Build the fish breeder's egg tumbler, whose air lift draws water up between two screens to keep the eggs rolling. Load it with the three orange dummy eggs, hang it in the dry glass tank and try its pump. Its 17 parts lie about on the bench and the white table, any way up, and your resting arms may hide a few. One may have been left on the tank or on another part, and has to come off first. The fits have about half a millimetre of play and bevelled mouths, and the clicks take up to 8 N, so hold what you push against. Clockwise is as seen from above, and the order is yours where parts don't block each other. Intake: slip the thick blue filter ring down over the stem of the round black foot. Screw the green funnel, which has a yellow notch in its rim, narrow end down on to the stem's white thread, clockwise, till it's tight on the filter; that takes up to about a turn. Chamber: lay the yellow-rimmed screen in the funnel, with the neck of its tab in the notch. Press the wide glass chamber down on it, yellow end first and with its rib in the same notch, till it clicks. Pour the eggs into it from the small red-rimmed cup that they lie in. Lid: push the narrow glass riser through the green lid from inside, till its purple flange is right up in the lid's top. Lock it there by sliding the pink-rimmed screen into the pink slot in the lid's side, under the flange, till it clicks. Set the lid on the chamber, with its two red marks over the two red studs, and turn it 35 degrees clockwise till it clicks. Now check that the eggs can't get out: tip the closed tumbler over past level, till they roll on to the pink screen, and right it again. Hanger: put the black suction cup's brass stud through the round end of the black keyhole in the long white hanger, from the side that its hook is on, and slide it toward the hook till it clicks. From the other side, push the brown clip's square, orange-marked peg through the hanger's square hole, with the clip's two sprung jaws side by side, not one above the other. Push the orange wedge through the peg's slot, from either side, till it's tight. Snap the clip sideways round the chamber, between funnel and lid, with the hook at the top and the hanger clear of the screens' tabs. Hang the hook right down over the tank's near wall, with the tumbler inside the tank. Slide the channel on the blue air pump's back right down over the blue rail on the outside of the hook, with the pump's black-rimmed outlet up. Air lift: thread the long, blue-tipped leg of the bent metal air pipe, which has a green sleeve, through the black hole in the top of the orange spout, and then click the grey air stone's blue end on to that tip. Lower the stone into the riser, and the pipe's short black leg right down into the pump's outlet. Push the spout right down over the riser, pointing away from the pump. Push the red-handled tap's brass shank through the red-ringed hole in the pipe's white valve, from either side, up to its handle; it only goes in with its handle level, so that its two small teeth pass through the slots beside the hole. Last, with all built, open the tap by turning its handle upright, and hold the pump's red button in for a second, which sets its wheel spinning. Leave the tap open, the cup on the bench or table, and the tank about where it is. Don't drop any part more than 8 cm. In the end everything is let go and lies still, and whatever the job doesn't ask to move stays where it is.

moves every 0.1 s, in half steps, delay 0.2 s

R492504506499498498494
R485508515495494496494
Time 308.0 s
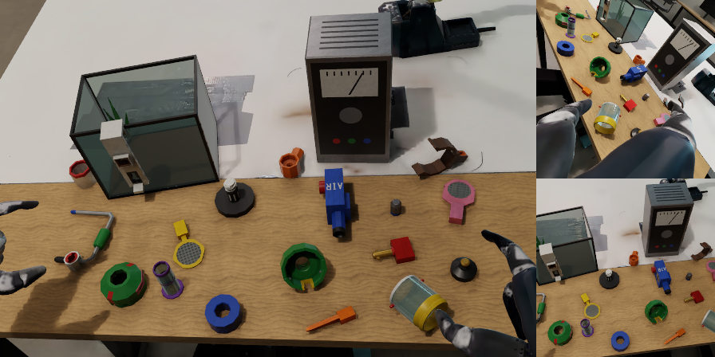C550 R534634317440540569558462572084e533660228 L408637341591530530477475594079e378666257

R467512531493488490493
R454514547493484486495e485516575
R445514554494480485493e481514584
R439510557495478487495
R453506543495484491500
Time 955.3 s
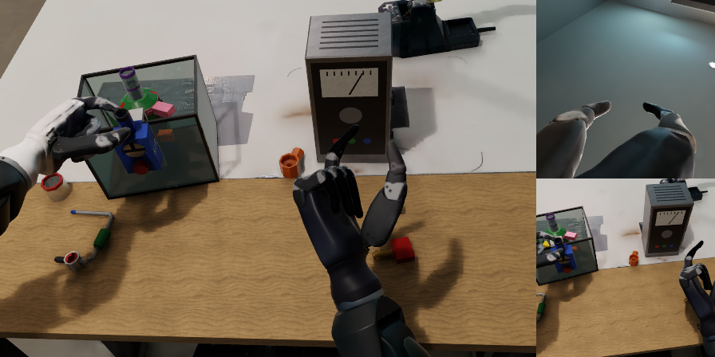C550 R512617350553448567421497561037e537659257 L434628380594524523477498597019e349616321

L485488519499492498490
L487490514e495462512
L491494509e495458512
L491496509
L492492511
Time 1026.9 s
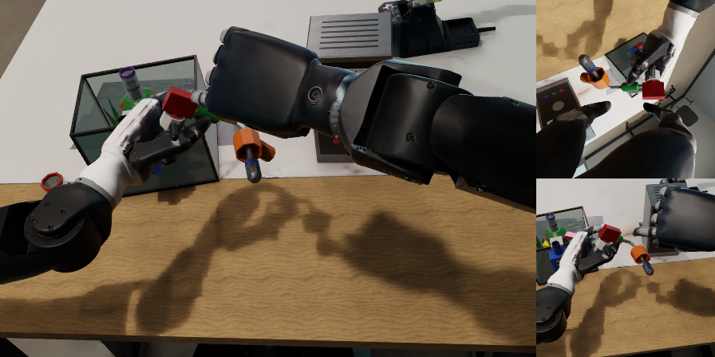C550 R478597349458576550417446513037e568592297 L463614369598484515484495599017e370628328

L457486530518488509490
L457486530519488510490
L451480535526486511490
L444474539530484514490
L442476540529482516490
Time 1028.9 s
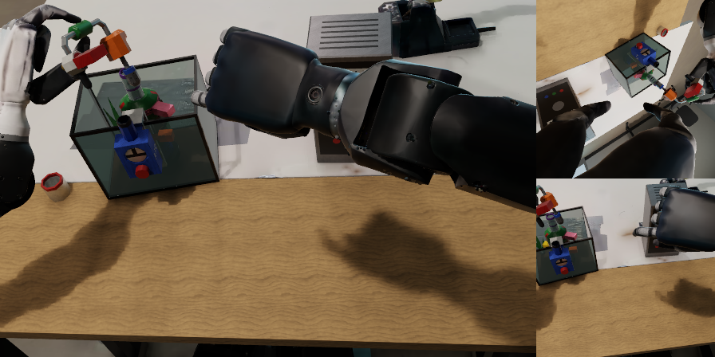C550 R478597349458576550417446513038e568592297 L427599394581504558481408533017e354619324

L497498508524486524490
L505494506526486523490e514516501
L510492506527486522490e519522501
L514506506522486520490
L518516504516488518490
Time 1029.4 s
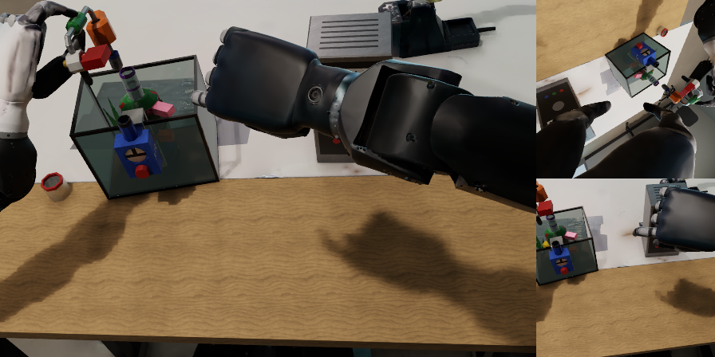C550 R478597349458576550417446513038e568592297 L427598396572505569498400510017e356620324

L513510502511494512490
L509504500507496505490e514530493
L506504499506496503490e517536489
L504514500503498501490
L504520500
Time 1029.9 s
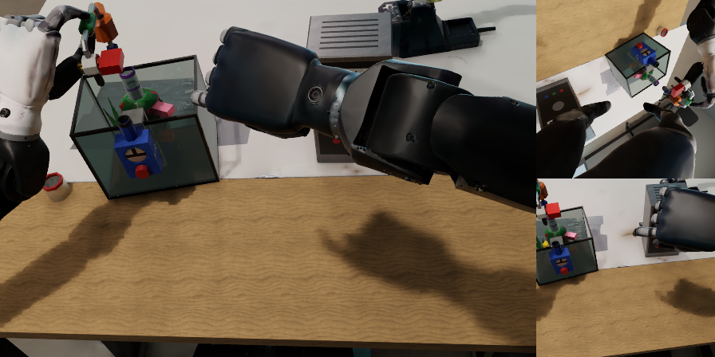C550 R478597349458576550417446513038e568592297 L429600397567505574508400500017e359624325

L501514502
L502512499e512530489
L503506496e511528490
L498508501
L500506500
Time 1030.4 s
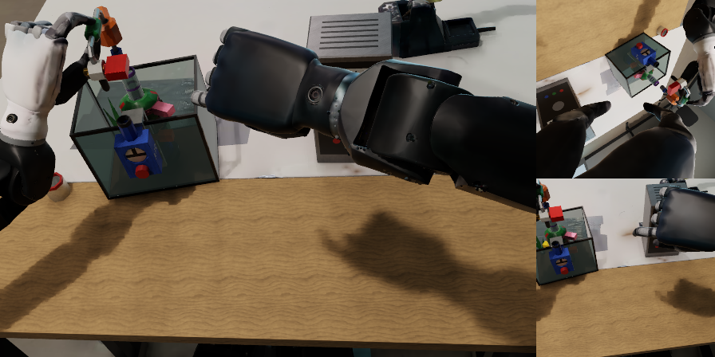C550 R478597349458576550417446513038e568592297 L430603397566506575510400499017e361628323

hold
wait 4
L498502501
L499506503502498499490
L500512504
L499512503501498497490
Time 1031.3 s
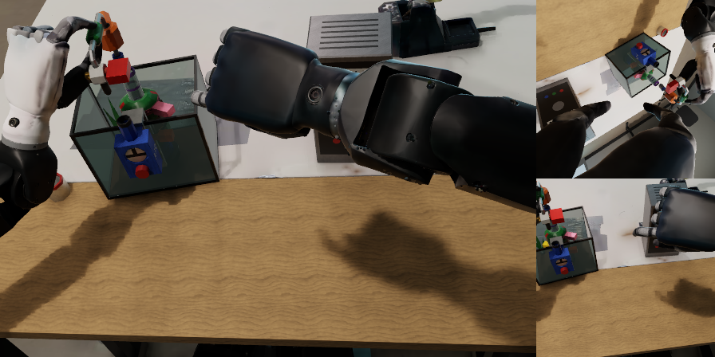C550 R478597349458576550417446513038e568592297 L430605397566507575510400500017e363630322

L500512500e514528488
L499514498e515530485
L498518501
L498518501
L500512500
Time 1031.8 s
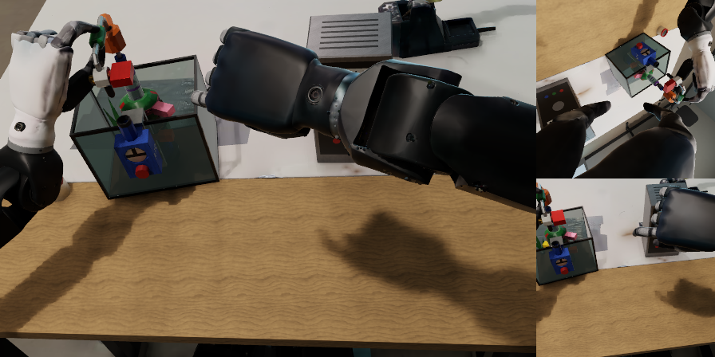C550 R478597349458576550417446513038e568592297 L430607398565505575509400499017e365634321

L499506498
L501504497e505512493
Le505512493
hold
hold
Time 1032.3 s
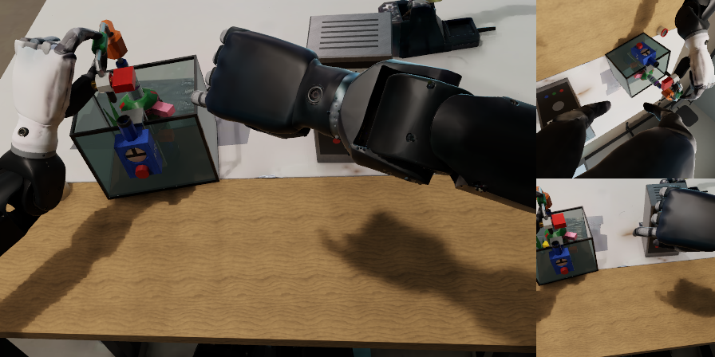C550 R478597349458576550417446513038e568592297 L430609398565505576508400499017e366636320

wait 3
L500506500
L500512500
L502518499
L503516496
L503516496
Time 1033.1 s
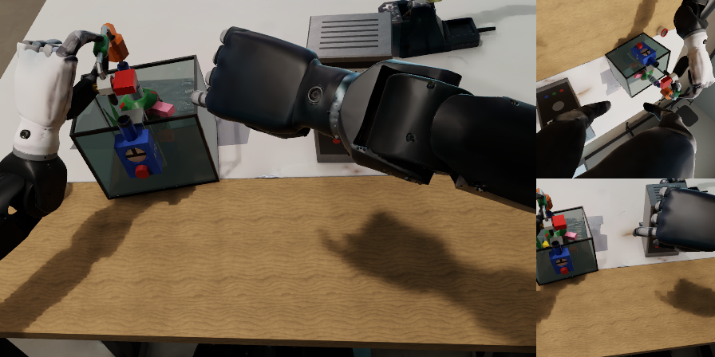C550 R478597349458576550417446513038e568592297 L430611398565506576508400500017e367637319

L503516496
L503516496e512520489
L503516496e512520489
L501512497
L501506497
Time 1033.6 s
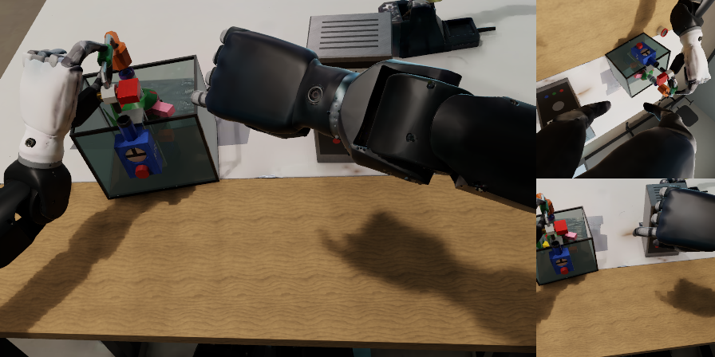C550 R478597349458576550417446513038e568592297 L430615398565505576508400499017e368639318

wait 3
L504502498
L502506499501502502490
L502512499
L502514499502502499490
L502514499
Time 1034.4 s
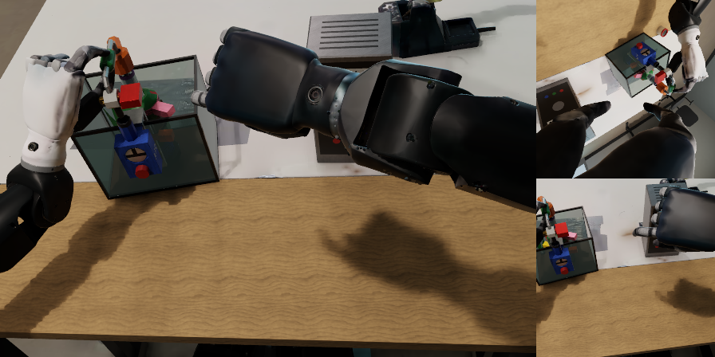C550 R478597349458576550417446513038e568592297 L430617398565506575509400500017e369641318

L504514500
L504512498e514514493
L504510498e514516493
L500510500
L502510499
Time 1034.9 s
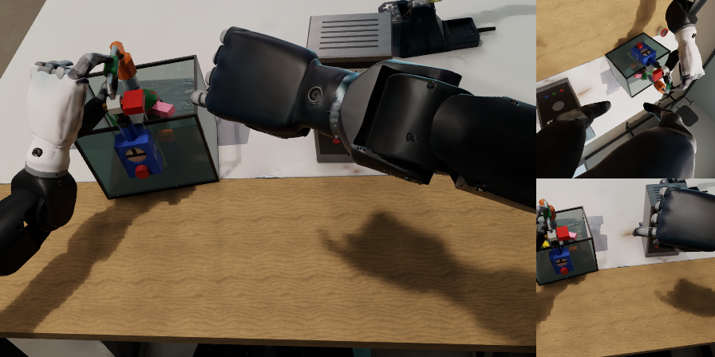C550 R478597349458576550417446513038e568592297 L430619398566504575509400498017e370642317

L502508499
L502506499
L502506499
L502506499
L502504499
L502504499
L502504499
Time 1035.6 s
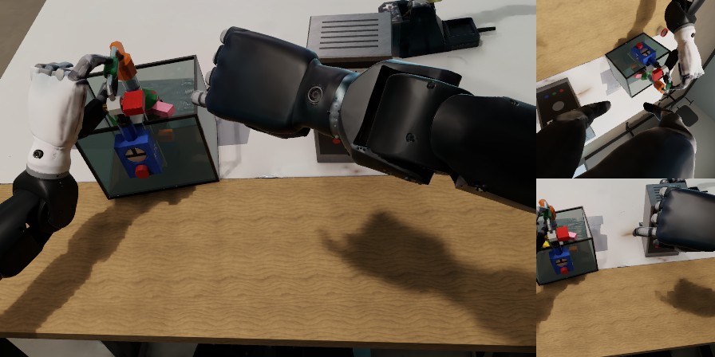C550 R478597349458576550417446513038e568592297 L430619398566504575508400499017e371643316

L502504499
L502504499
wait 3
L502506499
L501508497501502502490
L501512497500502504490
L502518499
L503520501496502505490
L501520502494500505490
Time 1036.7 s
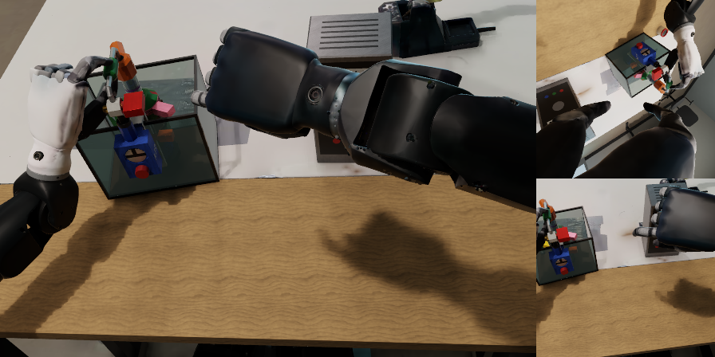C550 R478597349458576550417446513038e568592297 L430620397566503575508400497017e372643316

L503520501494500505490e506510490
L501520502496500505490e507512492
L499508498
L502506499
L500506500
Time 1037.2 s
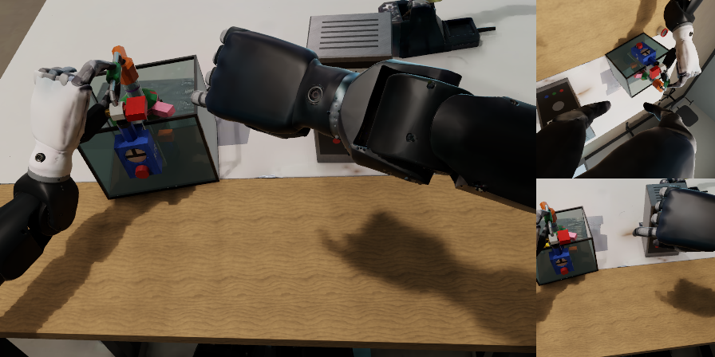C550 R478597349458576550417446513038e568592297 L430622398566506575510401499017e372644316

L500506500
L500504500
L502504499
L502504499
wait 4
R494506505502502504500
R489510510502502508500
R477522517503504519500
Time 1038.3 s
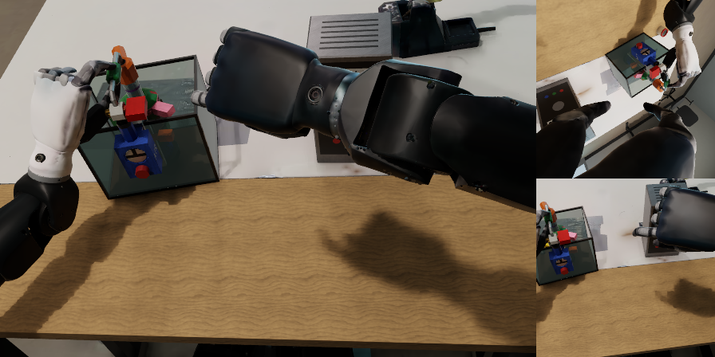C550 R478597350459575551417446513038e567594298 L430622397566505575510401498017e372644316

R467530524504506525500
R457544530502506530496
R451550532503506535500
R449556531502506538500
R448558530502506538500
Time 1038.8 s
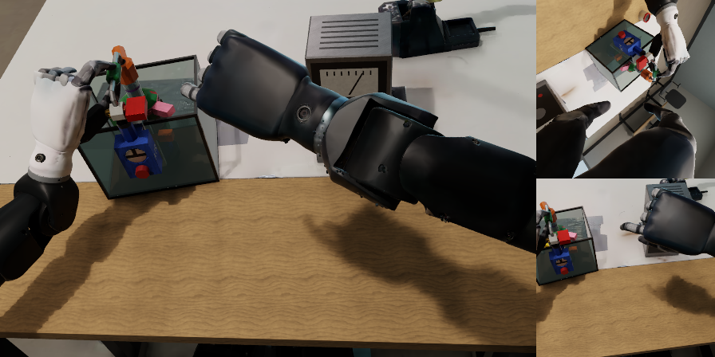C550 R471601357447561560431429511038e560608299 L430622397566505575510401498017e372644316

R448558530502506538495e418624486
R448556530501506536495e408624480
R446554531500506538495
R444554532503506539500
R447550532503508537500
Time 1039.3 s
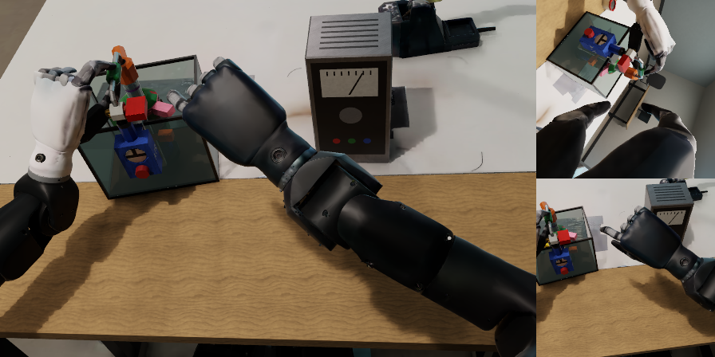C550 R461611366436538566456411509033e543632298 L430622397566505575510401498017e372644316

R447550532503508537500e383574476
R449542531503506535500e380562477
R450542526499504532500
R457532518501504524500
R465524514501502520500
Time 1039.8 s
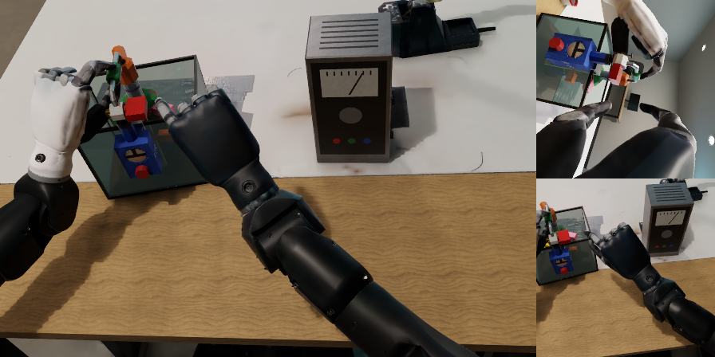C550 R451621375432514572484401505032e521647295 L430622397566505575510401498017e372644316

R473518512501502515500
R477516512500502513500
R481512510501502511500e454502499
R481510508500502509500
R484504504500500509500
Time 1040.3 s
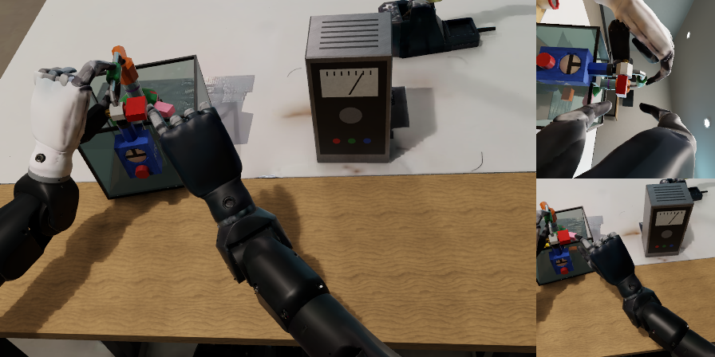C550 R446626378433504575496400503032e507649294 L430622397566505575510401498017e372644316

R486506503501500506500
R488506507502500508500
R488504507502500508500
R488502504
R491498500
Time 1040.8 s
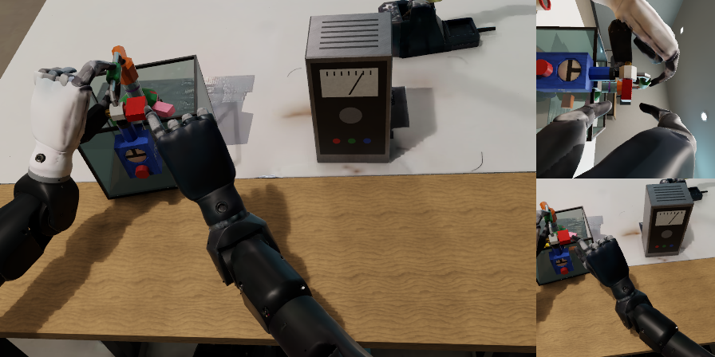C550 R444628380434500575502400501032e501648295 L430622397566505575510401498017e372644316

R497496499
hold
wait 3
R495498503
R490498507
R486498512
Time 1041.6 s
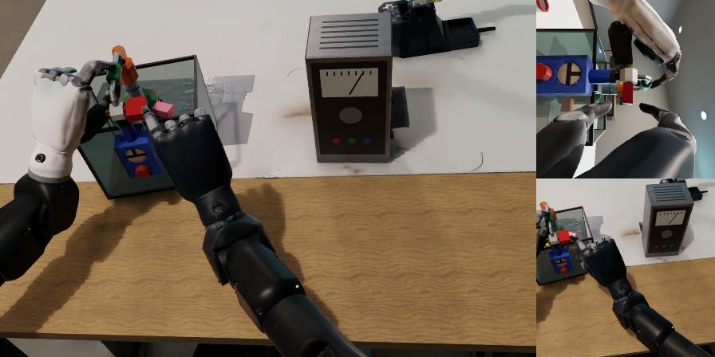C550 R443628380434499575503400501032e499647296 L430622397566505575510401498017e372644316

R484496513
R484496513
R485494510
R489496508
R490496507
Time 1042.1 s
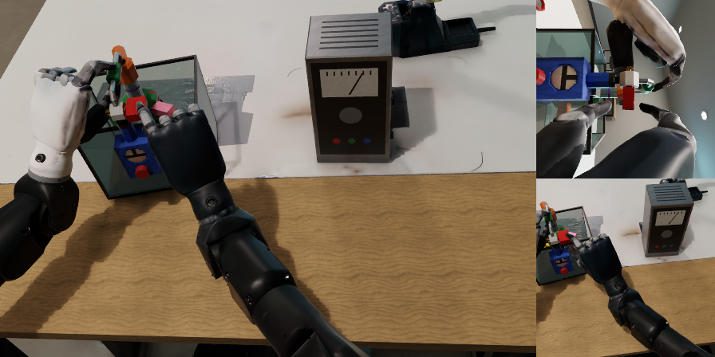C550 R440628383434499575503400501032e496644298 L430622397566505575510401498017e372644316

R489496510501500502500
R491496505
R492496502
R497498499500500500472
R499498498500500500472
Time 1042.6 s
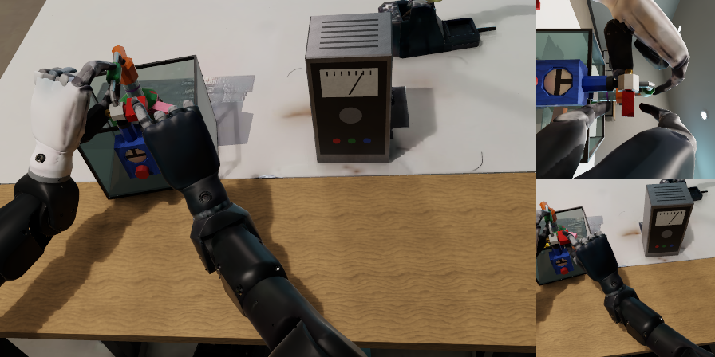C550 R439628385434498575504400501032e493642300 L430622397566505575510401498017e372644316

R500502500500500500493
R501504502500500500493
R500502500500500500493
hold
hold
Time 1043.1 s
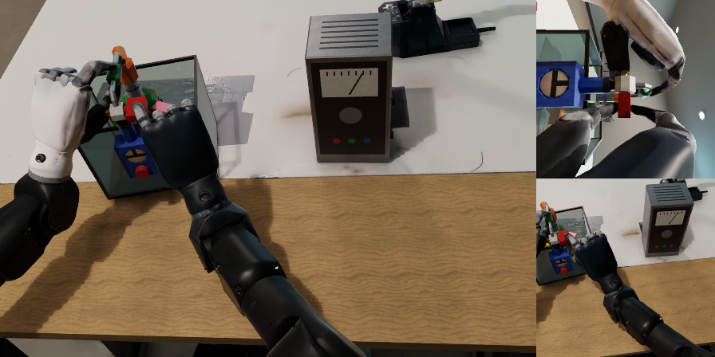C550 R439627384434497575504400500012e494643300 L430622397566505575510401498017e372644316

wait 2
R500500500493500499493
R500500500487500498493
R504504503476502497493
R503502501470500498493
R506502499465500498493
R507500501464500496493
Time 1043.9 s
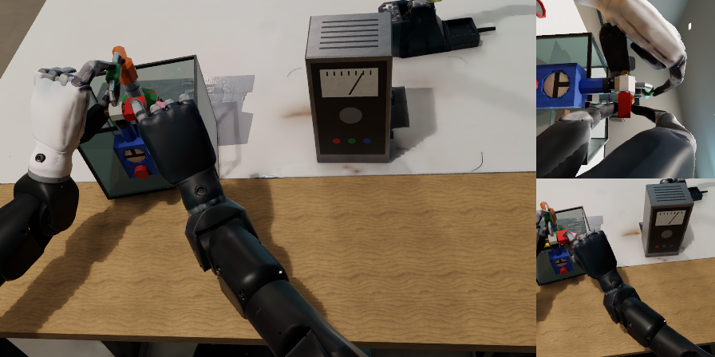C550 R438626385434510574503401515012e496645298 L430622398566505575510401498017e372644316

R507498501467500497493
R507496501467500497493
R505494502467500497493
R504494503467500497493e489494506
R504492503467500497493e481492508
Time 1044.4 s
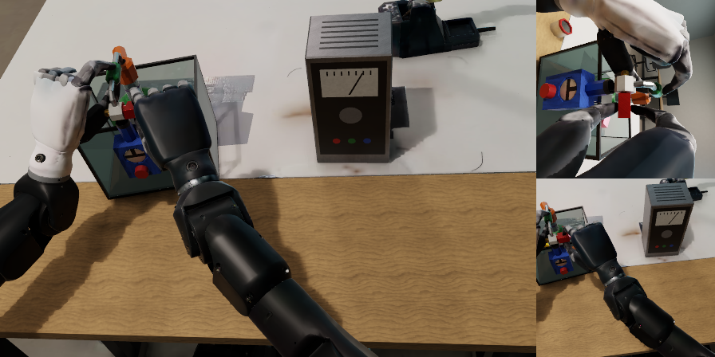C550 R438625385434534566500411546012e499646298 L430622398566505575510401498017e372644316

R502494504465502498493
R499494503467500497493
R499492503469500496493
R499492503467500497493e470474520
R498492505467500497493e463470520
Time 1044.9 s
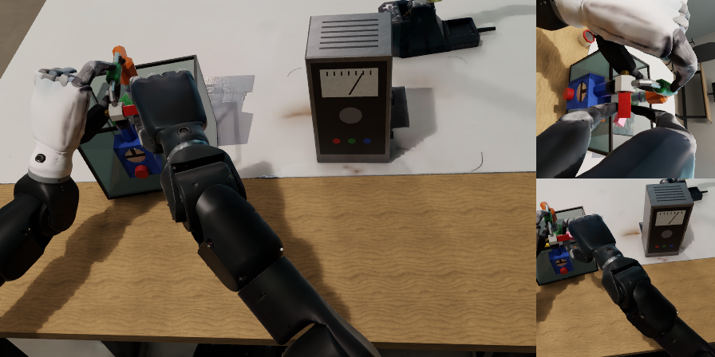C550 R438625386435555552497430571012e496641302 L430622397566506575510401498017e372644315

R496494505466500500493
R498494505465500498493
R498494505466500495493
R499492507466498495493e467450528
R499494507466498495493e464448526
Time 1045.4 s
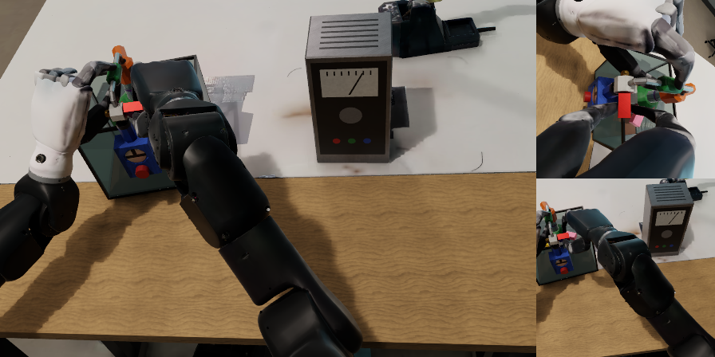C550 R438624386436570531496456589012e491632308 L430622397566506575510401498017e372644315

R496494505467500497493
R497494506466500495493
R499494507466500495493
R502494508468500494493
R502494508468502494493
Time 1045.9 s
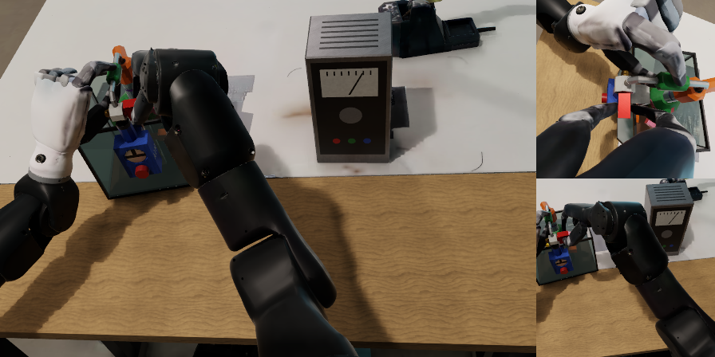C550 R438624388437578506493486599012e487619315 L430622397566506575510401499017e372644315

R504494507475502495493
R504494507481502494493
R504496507492500497493
R503496505
R503498505
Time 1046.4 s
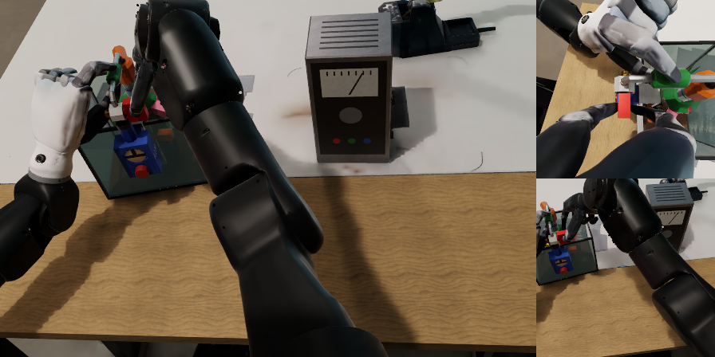C550 R438624389439579490493507599012e485606320 L430622397566506575510401499017e372644315

R502498504
R502498504
R502498504
R502498504
R502498504
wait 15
R501500502500502500515
R501500502500502500515
R501500502500500500509
hold
hold
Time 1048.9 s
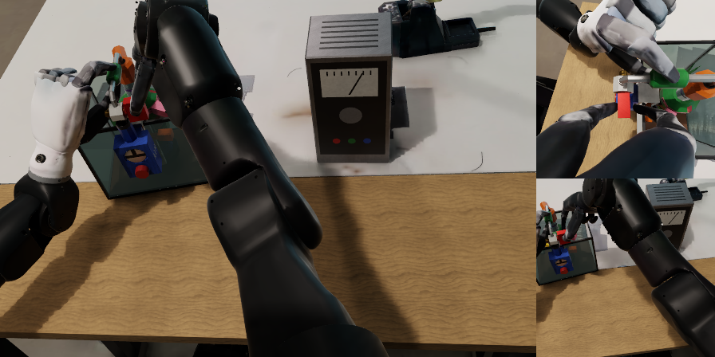C550 R438623389439579490493507599017e485605320 L430622397566506575510401499017e372644315

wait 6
R504494500
R507486501
R514470501
R519458501
R515462503
R510468502
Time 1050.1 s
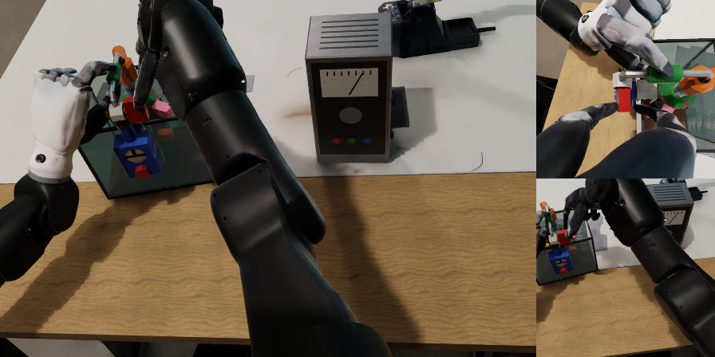C550 R440621390440579490493507599017e486603321 L430622397566506575510401499017e372644315

R501482497
R498492496
R495496496
R495498496
R495498494
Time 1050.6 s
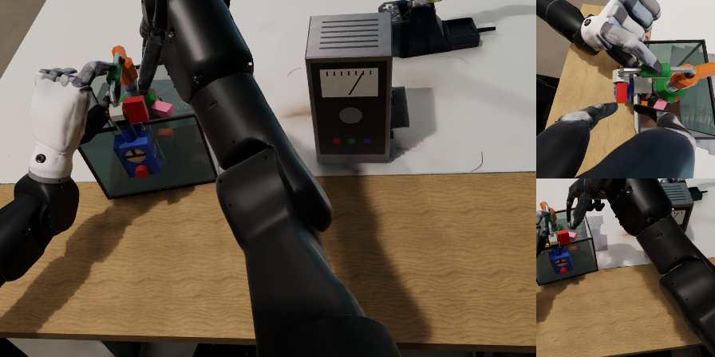C550 R443616391440579491494506600017e488601322 L430622397566506575510401499017e372644315

R495498494
R495500496
hold
hold
L500500500500500500539
L500500500500500500539
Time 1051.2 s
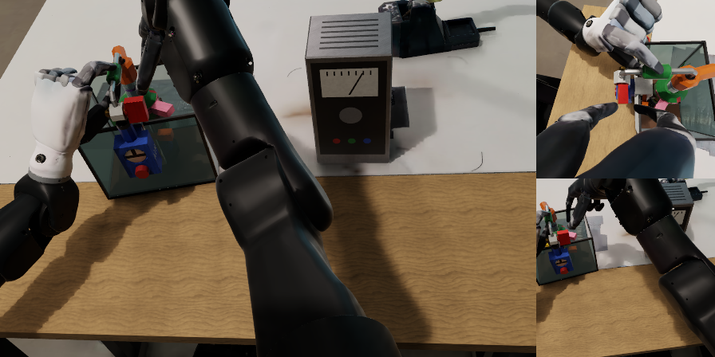C550 R443616390440579490493507600017e488600322 L430622397566506575510401499017e372645315

L498498501500500500524
L491478505503498496505
L492478506
L496486505
L496488502
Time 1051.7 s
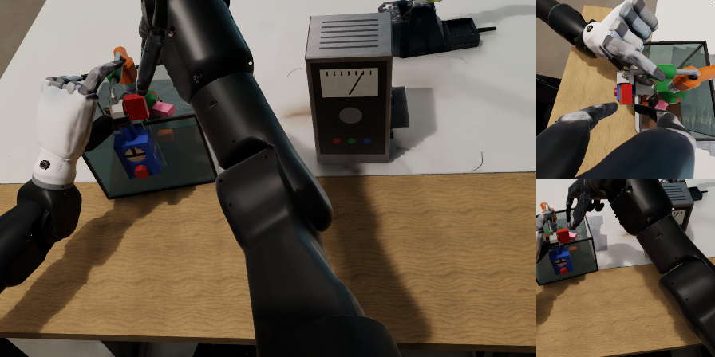C550 R443616390440579490493507600018e488600322 L431625397567509574511401501047e372645315

L496490502
L498496501
hold
hold
hold
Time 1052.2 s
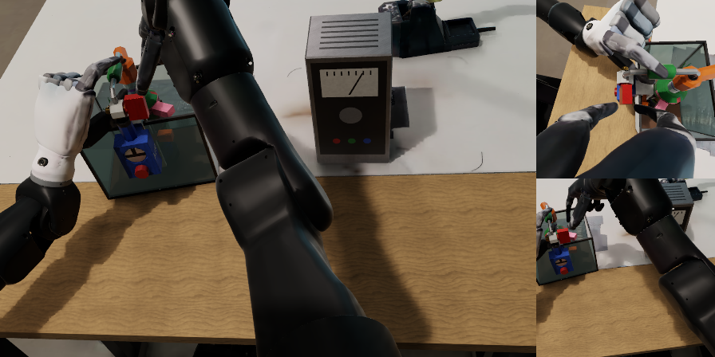C550 R443616390440579490493507600018e488600322 L430624397567508574511401501047e372645315

L491498500
L484498499
L474498498
L474498498
L478500496
L482504496
L484504495e498508488
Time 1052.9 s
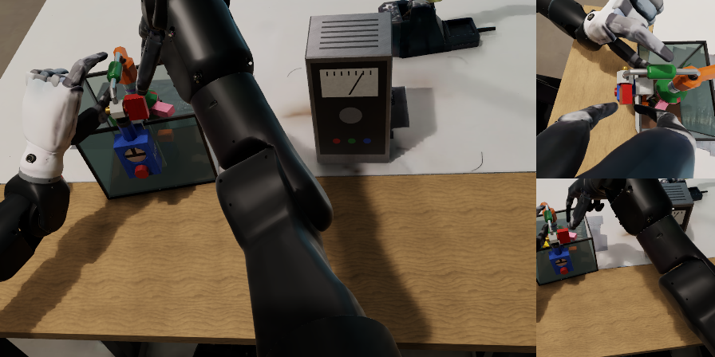C550 R443616390440579490493507600018e488600322 L426622398566507575511401500047e370644314

L484504495e498510488
L483506498
L491510496
L494508497
L496506497
